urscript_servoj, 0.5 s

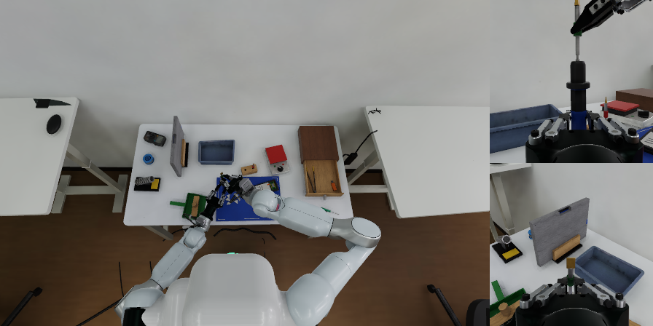R joints -2 42 -53 114 78 -25 24, 516 27 232, 58 58 -57, 70 -71 0, 12. L joints 63 -67 8 -85 -17 -21 -8, 523 25 106, 89 -46 0, -46 -89 0, 22. Camera 77 -47 1375, 40 -2 -91, -3 -100 2
servoj([-0.0276, 0.7370, -0.9226, 1.9946, 1.3595, -0.4448, 0.4202]) # right
rq_move(219) # right
servoj([1.1037, -1.1659, 0.1426, -1.4905, -0.3026, -0.3645, -0.1360]) # left
rq_move(188) # left

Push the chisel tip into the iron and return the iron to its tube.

servoj([-0.0373, 0.7401, -0.9354, 1.9817, 1.3436, -0.4282, 0.4149]) # right
rq_move(255) # right
servoj([1.1037, -1.1659, 0.1424, -1.4911, -0.3035, -0.3642, -0.1369]) # left
rq_move(255) # left
